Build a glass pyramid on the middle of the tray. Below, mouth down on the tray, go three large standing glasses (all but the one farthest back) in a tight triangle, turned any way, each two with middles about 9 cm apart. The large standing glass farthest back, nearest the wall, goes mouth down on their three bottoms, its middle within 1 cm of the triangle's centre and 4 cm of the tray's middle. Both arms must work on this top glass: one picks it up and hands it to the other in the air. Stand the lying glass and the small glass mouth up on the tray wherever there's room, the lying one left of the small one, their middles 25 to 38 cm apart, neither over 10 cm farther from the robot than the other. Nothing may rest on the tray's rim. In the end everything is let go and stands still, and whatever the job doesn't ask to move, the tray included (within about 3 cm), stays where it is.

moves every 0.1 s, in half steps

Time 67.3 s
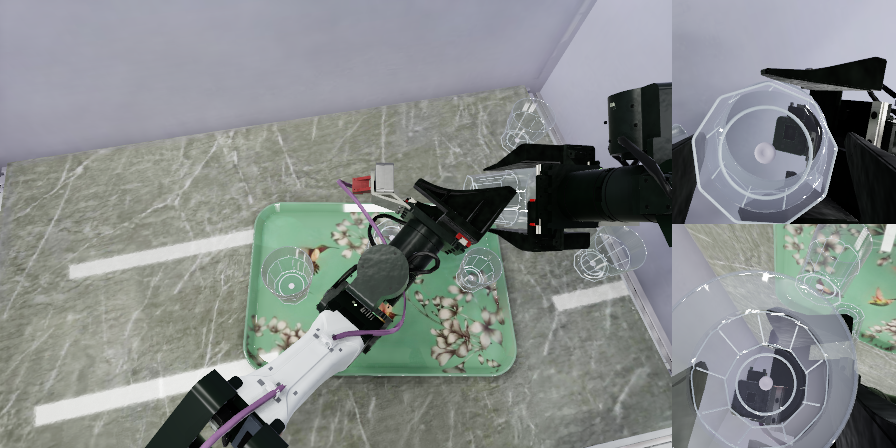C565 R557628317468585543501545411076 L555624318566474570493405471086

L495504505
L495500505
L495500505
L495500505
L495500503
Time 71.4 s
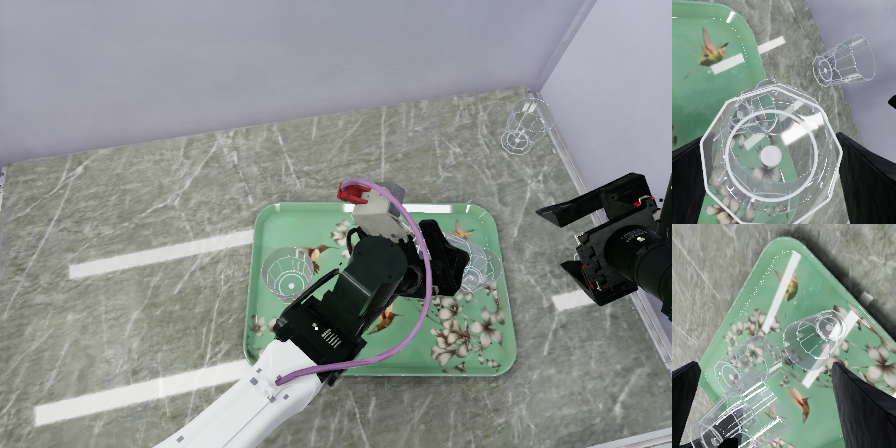C565 R582636307505571571555557439086 L540646303564537567570435470073

R644530515548484385500 L446578422510524610490
R650532516541486384500 L452550442519526601490
R650534514535490382500 L462524456529530593490
R639538508524494395500 L473516468530532579490
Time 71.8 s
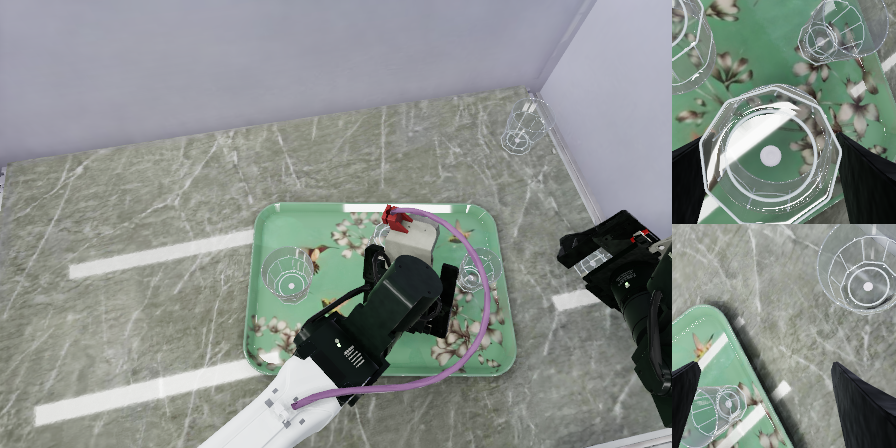C565 R600648305527552581582532453086 L535657294549561563587474458073

R628538502516496405500 L482520478528530568490
R602528497509500430500 L485528491519522548490
R579528493503504452500 L489538502510514531490
R551510498504504470500 L493534505504508519490
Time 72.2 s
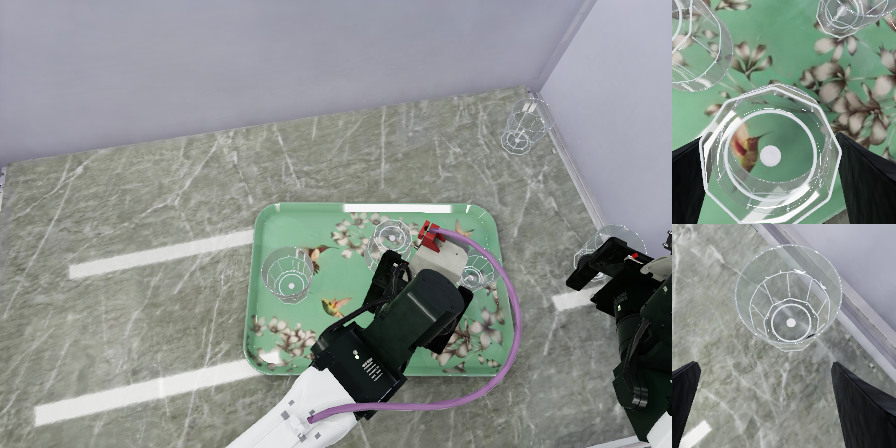C565 R611657303538542583589507456086 L534660292543565563585495448073

R535500500504504480500 L496524501504504513490
R526492501505506487500 L498510502502504509490
R522494500504506491500 L498502502505502507490
R521500498501506494500 L500502500503502507490
